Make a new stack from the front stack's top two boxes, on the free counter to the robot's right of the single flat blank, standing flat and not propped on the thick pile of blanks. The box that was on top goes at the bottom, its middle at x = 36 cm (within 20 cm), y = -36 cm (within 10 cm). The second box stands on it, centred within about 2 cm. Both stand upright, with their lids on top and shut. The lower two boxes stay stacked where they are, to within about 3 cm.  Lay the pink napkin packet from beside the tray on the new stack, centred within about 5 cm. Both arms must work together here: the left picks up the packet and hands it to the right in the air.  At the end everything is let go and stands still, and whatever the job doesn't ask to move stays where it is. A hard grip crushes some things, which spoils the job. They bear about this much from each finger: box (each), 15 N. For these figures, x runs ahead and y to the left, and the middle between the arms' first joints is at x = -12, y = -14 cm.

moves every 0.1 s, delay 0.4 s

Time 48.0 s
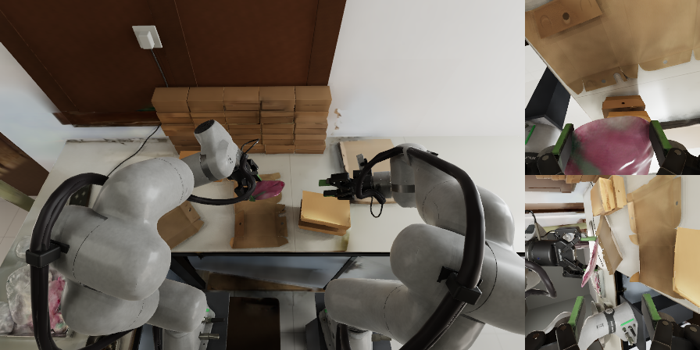C557 R546715372409538516537593494067e575613274 L492730376541590489525501597085e432613284

L531509508500494498490
L520508508500494499490
L513507508500494499490
L509506508501494499490
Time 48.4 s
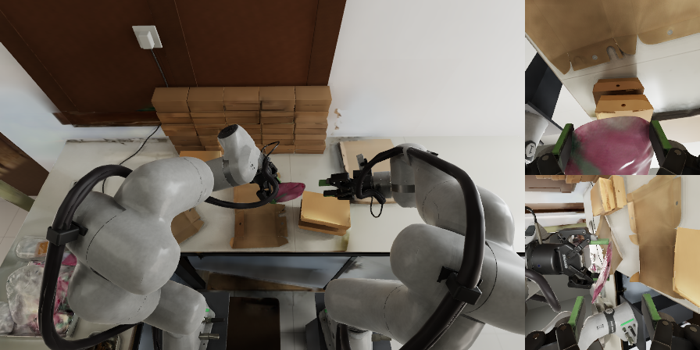C557 R546715372409538516537593494067e575613274 L510732375543590490522501597085e436614288

L507506507501495499490
L507506506501495499490
L507506506501495499490
L506505505501496499490
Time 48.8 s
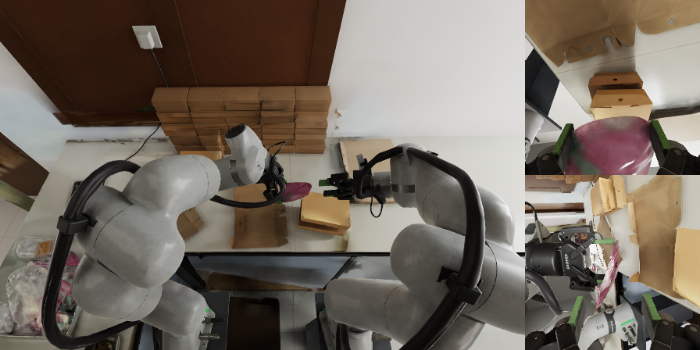C557 R546715372409538516537593494067e575613274 L514732376544589489522501598085e438615291

L503504503
L501502502
hold
L498499501
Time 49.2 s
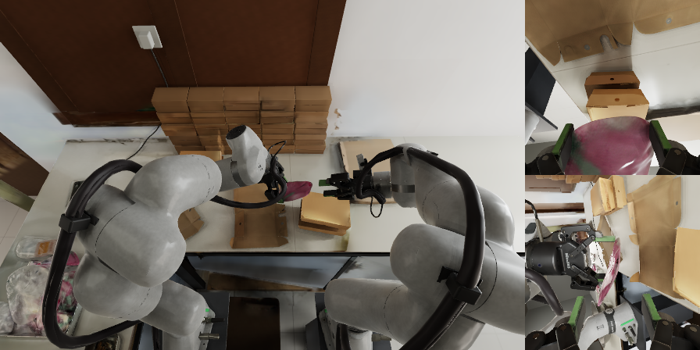C557 R546715372409538516537593494067e575613274 L516733377544589491519500598085e438615292

hold
hold
hold
hold
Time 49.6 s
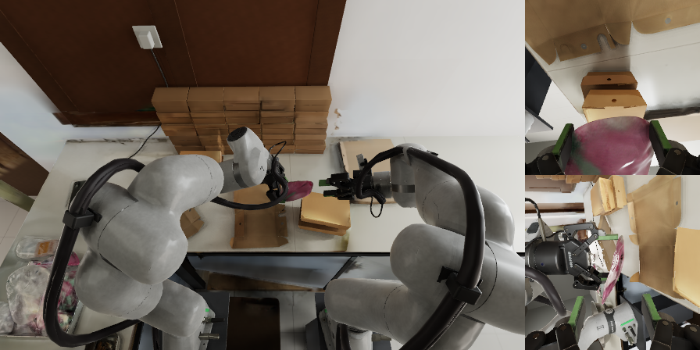C557 R546715372409538516537593494067e575613274 L516734377545589492517500598085e439615293

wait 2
R494503502
R488505503
R479509505
R471512508
R466516511
R465518511
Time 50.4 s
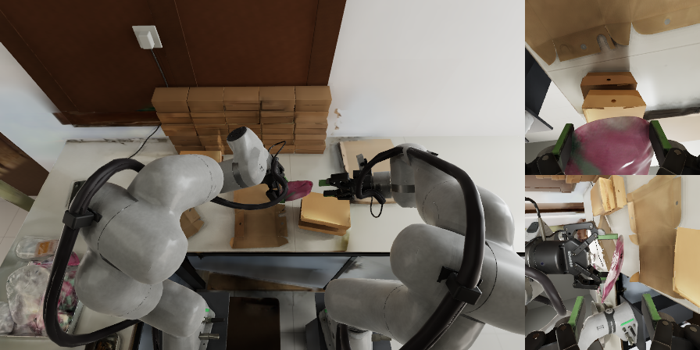C557 R545716372409538516537593494067e575613274 L516734377545589492517500599085e439615293

R469517511
R474516510
R481513509
R486511508
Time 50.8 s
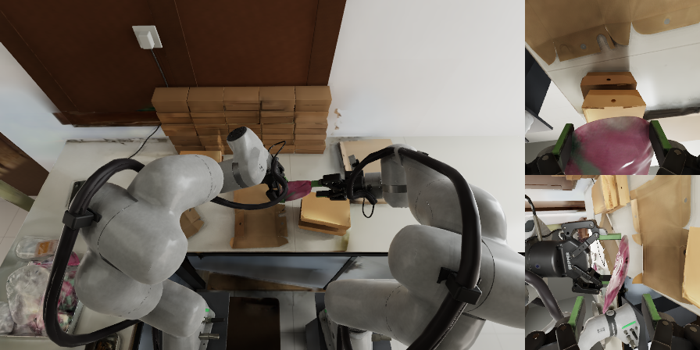C557 R537718372408537515536593494067e574613276 L516734377545589492517500599085e439615293

R491508507
R494506507
R496505506500501499460
R497505506500501499460
